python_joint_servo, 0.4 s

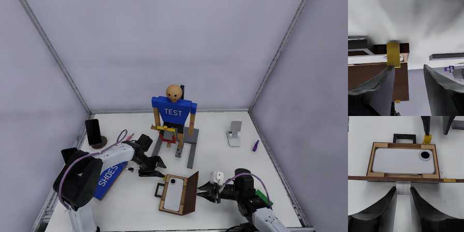R joints 9 48 10 6 -65 -31, 170 -132 103, 22 95 -22, 98 -22 2, 20. L joints -28 109 67 -38 25 -109, 290 38 47, -6 -46 -89, 98 -18 3, 40. Camera -79 -18 836, 69 -1 -72, -2 -100 0
right.servo_j([0.158, 0.843, 0.171, 0.105, -1.136, -0.534])
right.gripper.move(0.020)
left.servo_j([-0.487, 1.911, 1.177, -0.666, 0.445, -1.908])
left.gripper.move(0.040)

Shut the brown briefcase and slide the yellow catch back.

right.gripper.move(0.013)
left.servo_j([-0.455, 1.842, 1.222, -0.836, 0.422, -1.856])
